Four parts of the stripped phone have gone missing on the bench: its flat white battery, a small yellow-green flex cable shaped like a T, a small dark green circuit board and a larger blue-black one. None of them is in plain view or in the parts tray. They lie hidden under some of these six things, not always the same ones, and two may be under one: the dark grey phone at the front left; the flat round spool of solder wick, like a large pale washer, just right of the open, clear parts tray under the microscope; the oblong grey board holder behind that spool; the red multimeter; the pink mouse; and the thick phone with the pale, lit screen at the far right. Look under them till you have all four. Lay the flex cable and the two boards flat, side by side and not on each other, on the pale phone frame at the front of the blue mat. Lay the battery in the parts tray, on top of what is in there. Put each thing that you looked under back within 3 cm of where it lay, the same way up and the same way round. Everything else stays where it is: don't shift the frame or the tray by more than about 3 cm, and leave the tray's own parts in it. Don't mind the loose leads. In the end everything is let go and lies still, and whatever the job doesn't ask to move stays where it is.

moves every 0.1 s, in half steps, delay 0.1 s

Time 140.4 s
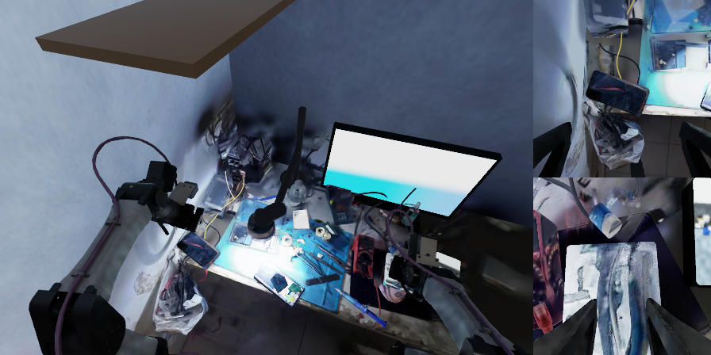C546 R609698335527586543587497450040 L438662362512591540596500472090

R622438463535504486490
R626440465534500485490
R632438466533498480490
R640438467531496474490
R647440472530496470490
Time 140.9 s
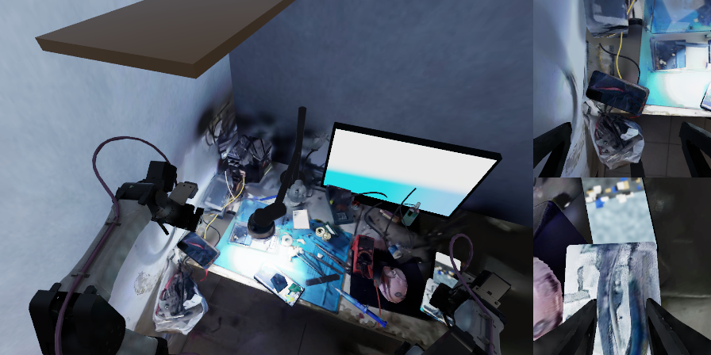C546 R632702313530588537574504433040 L438662362512591540596500472090

R659432478530494463490
R658434491529492456490
R650446493522492453490
R616464511521490454490
R592480519515490456490
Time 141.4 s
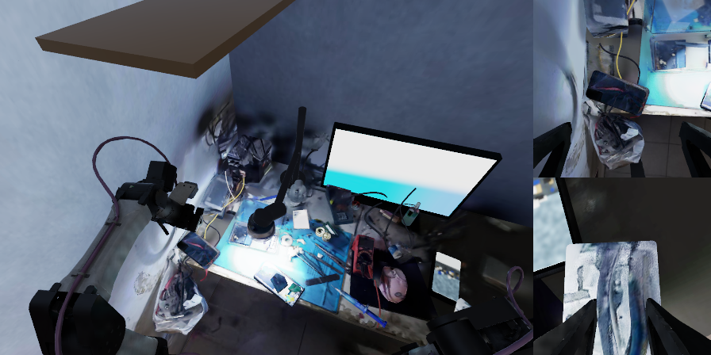C546 R649708301530586540568510427040 L438662362512591540596500472090

R573482528514488459490
R568478531516488458490
R566474531514492462490
R555480526514494469490
R547474522511494474490
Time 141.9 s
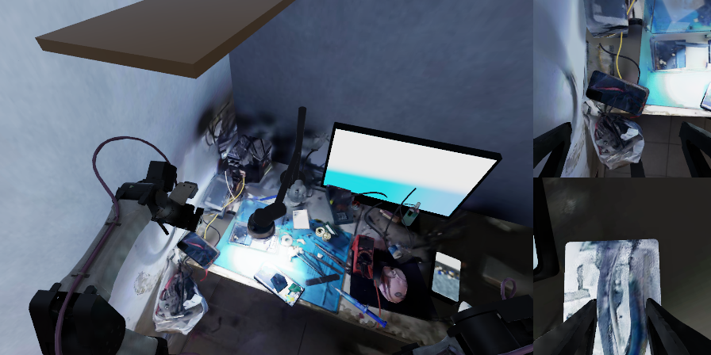C546 R654715301536583542570505429040 L438662362512591540596500472090

R537468520512496479490
R530468517510496483490
R529466518510496483490
R528468517510496483490
R528468517510496483490
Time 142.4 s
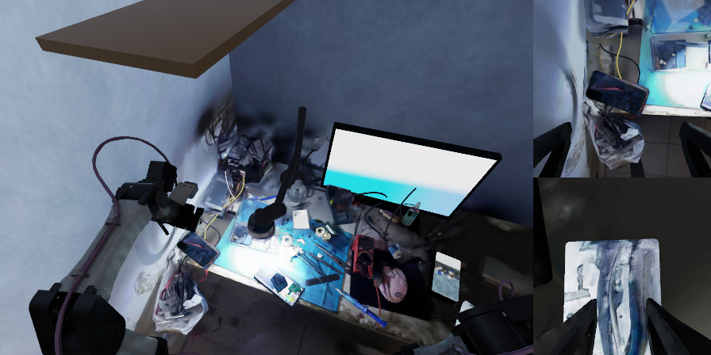C546 R656715302539581543571504430040 L438662362512591540596500472090

R528468517510496483490
R528468517509496486490
R526468515508496487490
R524472512506498488490
R524474509506498488490
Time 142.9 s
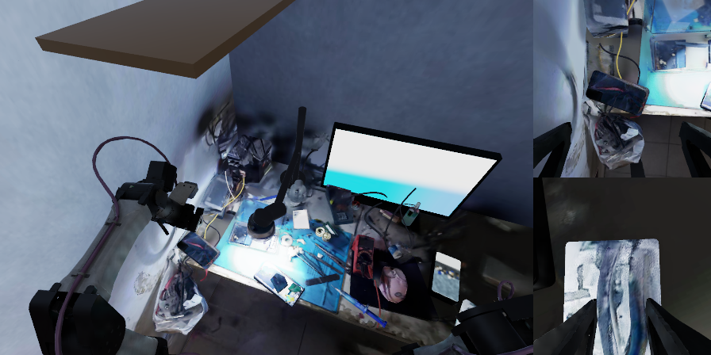C546 R656714303539580546572504431040 L438662362512591540596500472090

R523476508504500489490
R519480506501500492490
R514484502501500494490
R507490500
R502496499
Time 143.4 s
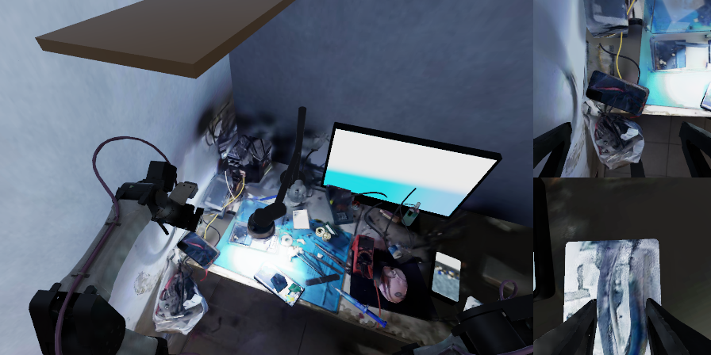C546 R659712304543577547572502431040 L438662362512591540596500472090

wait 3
R496508498
R495514496
R495518496
R493522498
R490526497500500503514
R486530495499500506514
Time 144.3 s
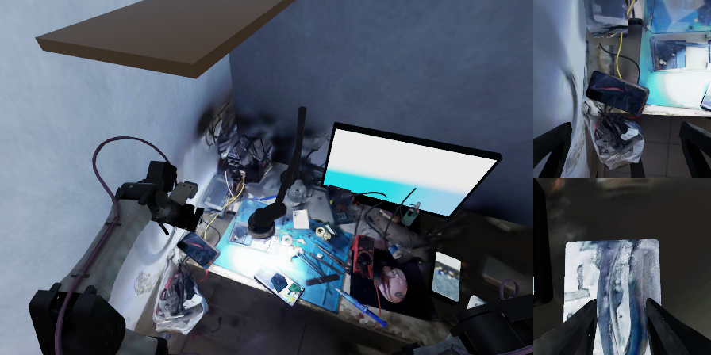C546 R661710304545575548573500431040 L438662362512591540596500472090

R482530496498500507512
R474540492495502514500
R469544488495502516500
R466546488493502518500
R469542488495502516500
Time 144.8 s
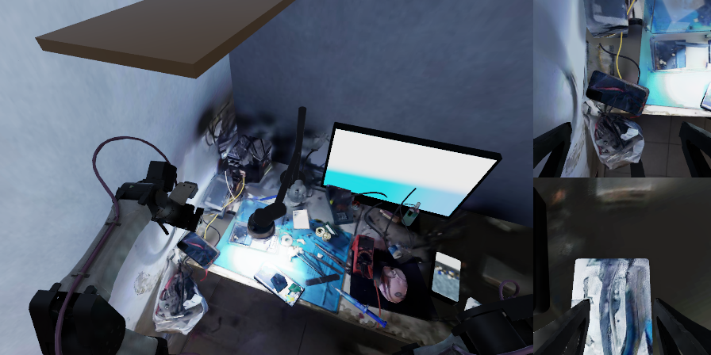C546 R662710305547573550573499432052 L438662362512591540596500472090

R478530491494502512500
R487516492496502508500
R492508493495502504500
R495506494
R499504496
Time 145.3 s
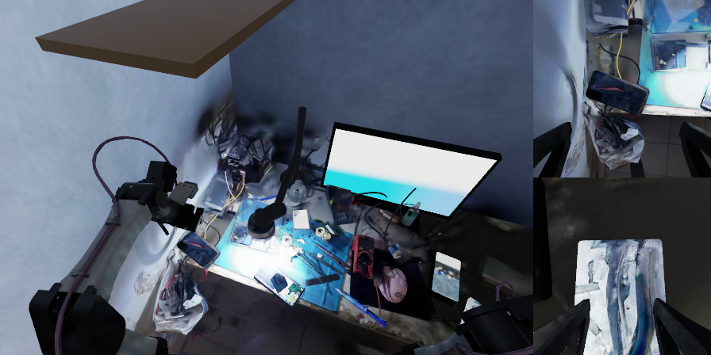C546 R659714304543576548573502431052 L438662362512591540596500472090

hold
hold
hold
hold
hold
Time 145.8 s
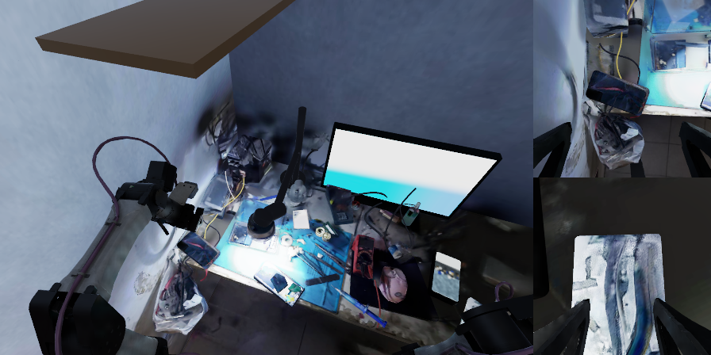C546 R659714303543577547572502431052 L438662362512591540596500472090

R501462502
R501426502
R486386515502496499500
R472366529502494496500
R420400557501486502500
R378444577500482510500
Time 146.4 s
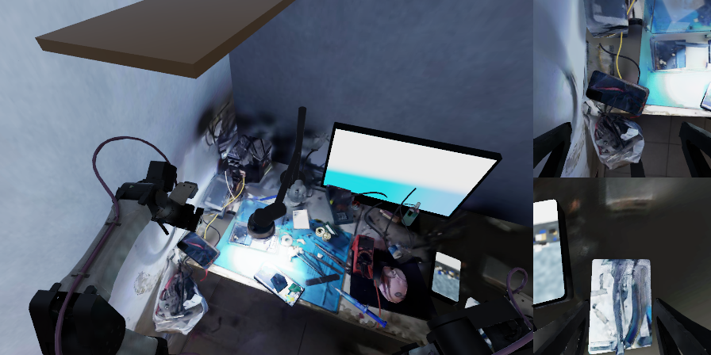C546 R658697306546574549574498433052 L438662362512591540596500472090

R355484587498480514506
R351508582496482515506
R359518576492486513508
R370516577493490510505
R379512579495494506507
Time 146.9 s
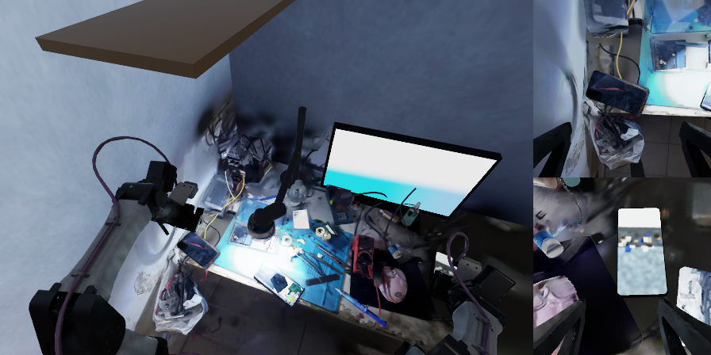C546 R628692327530577557588501452061 L438662362512591540596500472090

R386510578495496504500
R390508580496498501507
R395504587497500500500
R399486601506500498507
R399474616512498499505
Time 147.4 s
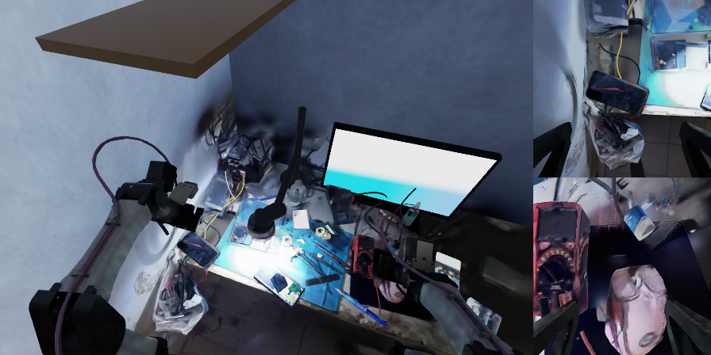C546 R597699342516584551595500469072 L438662362512591540596500472090

R396472621514496499500
R390476620512494499500
R385480619510492500500
R379482619510490500500
R377486615508488501500
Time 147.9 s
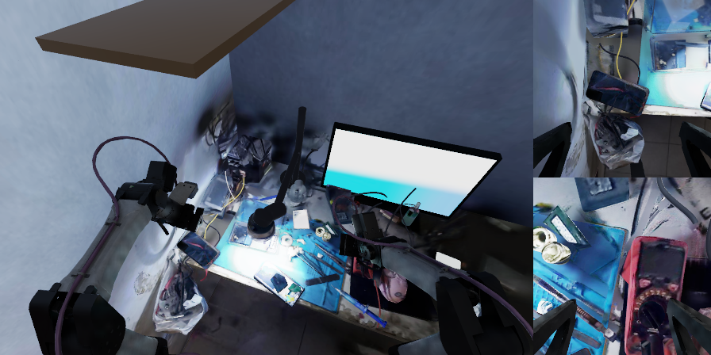C546 R572700362510585551598500482075 L438662362512591540596500472090

R376490611506486501500
R375496607503484500500
R374502602500482500500
R384516589499482498500
R395526577497484500500
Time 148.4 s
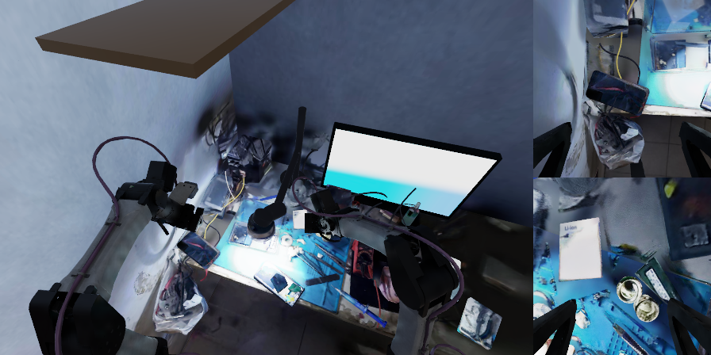C546 R545700385502585553600501495075 L438662362512591540596500472090

R434544545496490498500
R464554522497494500500
R486538505
R490516507
R489504508
